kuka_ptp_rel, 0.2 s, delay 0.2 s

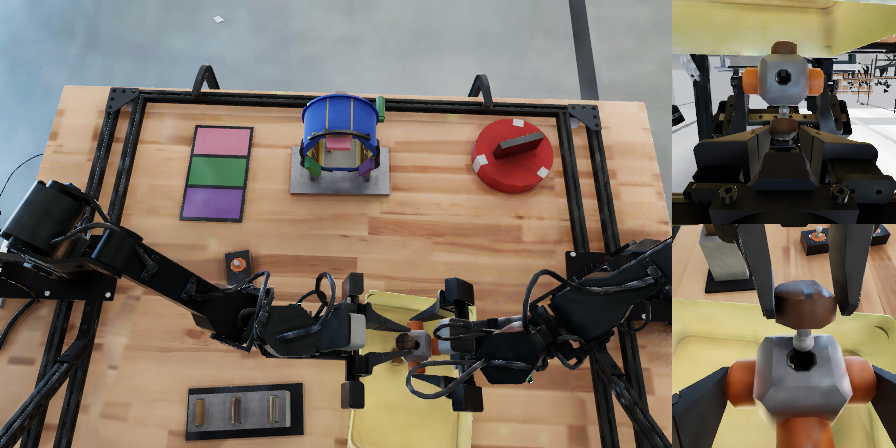R joints 31 82 36 2 23 20, -129 -121 111, -2 76 -65, 100 2 0, 76. L joints -19 119 65 41 -20 -4, -129 -93 154, 3 -98 -22, 100 3 -1, 24. Camera -232 -10 863, 37 3 -93, 4 -100 -1

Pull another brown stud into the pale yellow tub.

R: PTP_REL {A1 1.65, A2 -1.79, A3 -3.48, A4 5.83, A5 2.95, A6 -1.15}
R: GRIP(35.3)
L: PTP_REL {A1 0.02, A2 5.08, A3 -0.24, A4 13.09, A5 0.14, A6 2.80}
L: GRIP(0.2)
